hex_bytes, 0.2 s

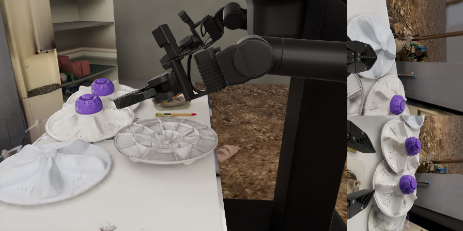R -47 246 1210, -80 59 -11, -16 -3 99, 76. L -133 235 698, -87 41 29, 32 1 95, 0. Camera 436, 0 36 93, 100 0 0

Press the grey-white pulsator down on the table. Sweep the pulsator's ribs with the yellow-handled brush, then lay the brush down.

6FB7337848137F981F4DE7488E378A8167C480DFFF
